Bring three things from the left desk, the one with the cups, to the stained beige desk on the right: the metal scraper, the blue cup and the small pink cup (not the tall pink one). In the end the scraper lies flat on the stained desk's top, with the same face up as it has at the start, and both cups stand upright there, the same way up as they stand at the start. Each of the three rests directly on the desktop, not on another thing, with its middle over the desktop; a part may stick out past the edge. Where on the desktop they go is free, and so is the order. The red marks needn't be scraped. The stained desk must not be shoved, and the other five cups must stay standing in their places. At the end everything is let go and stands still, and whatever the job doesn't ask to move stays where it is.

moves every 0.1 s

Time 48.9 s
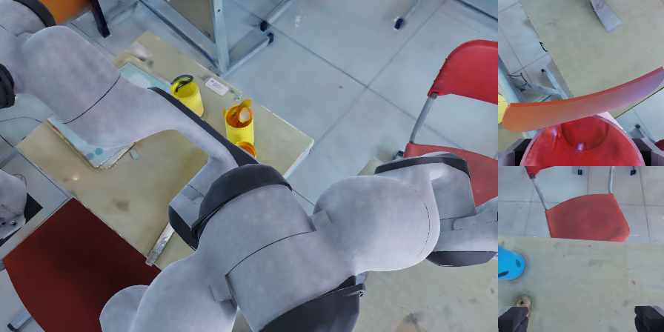C564 R610741325516596522580500440078e508632282 L506756309513599503531499405063e410648360

L563533502501504500500
L563530502501503499500
L551522503
L540517503
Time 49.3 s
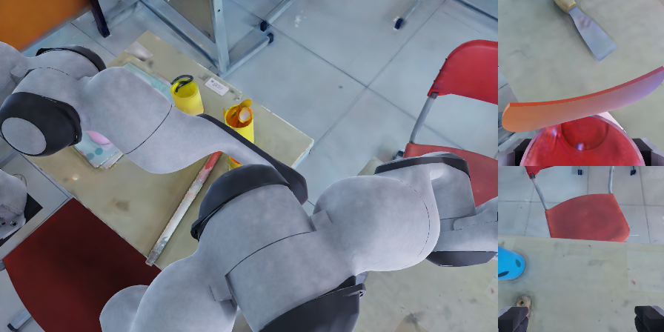C564 R610741325516596522580500440078e508632282 L528770310513599503528499404063e424669356

L520511502
L508508501
L501502501
L500501502
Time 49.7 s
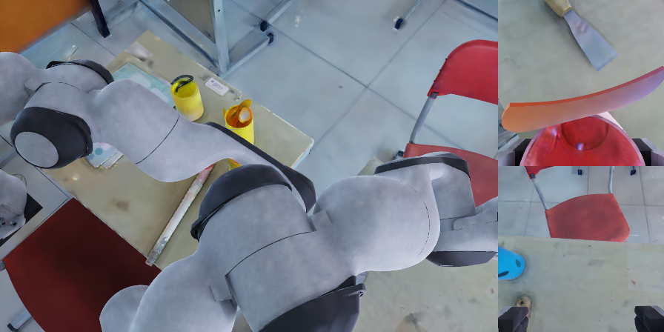C564 R610741325516596522580500440078e508632282 L532772310513599504527500404063e426675354

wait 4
L500501502
hold
L500500501500500500516
L500499500500500500516
L499487500500500500512
L499471500
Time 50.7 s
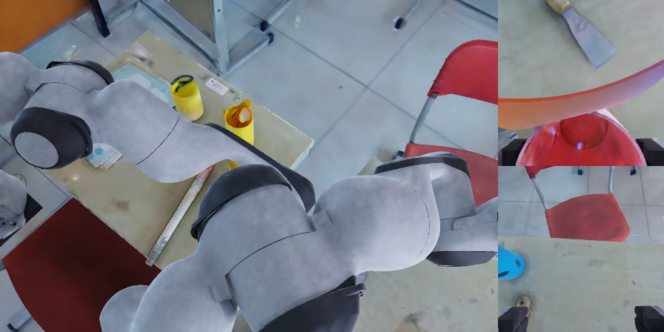C564 R610741325516596522580500440078e508632282 L531771309513599504527500404078e425674354

L496456500
L493453500
L495465500
L496476501
